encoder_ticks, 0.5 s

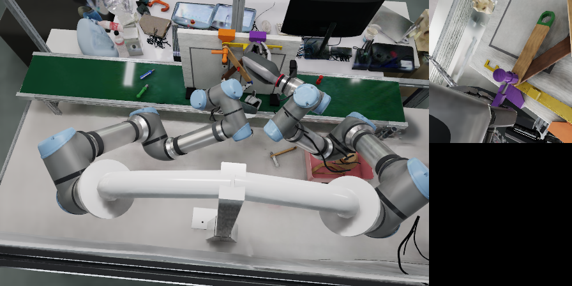R joints 57 -26 121 116 -102 163, 672 -92 641, 95 -7 -31, 8 100 0, 13, tips -36 114 196, -34 143 197, -24 122 123, -46 121 109, -64 115 91. L joints -39 -167 -90 81 111 -101, 607 -94 419, 98 -13 -17, -22 -59 -78, 33, tips 40 106 197, 36 154 198, 26 121 119, 47 120 105, 66 113 87. Camera -203 24 1623, 40 3 -92, 8 -100 0
2698,1758,3427,3372,888,3901,13,-36,114,196,-34,143,197,-24,122,123,-46,121,109,-64,115,91,1599,142,1023,2969,3309,894,33,40,106,197,36,154,198,26,121,119,47,120,105,66,113,87

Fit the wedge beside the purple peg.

2690,1749,3430,3378,895,3896,0,-36,114,196,-34,143,197,-24,122,123,-46,121,109,-64,115,91,1599,142,1023,2969,3309,894,37,40,106,197,36,153,198,26,121,119,47,120,105,66,113,87
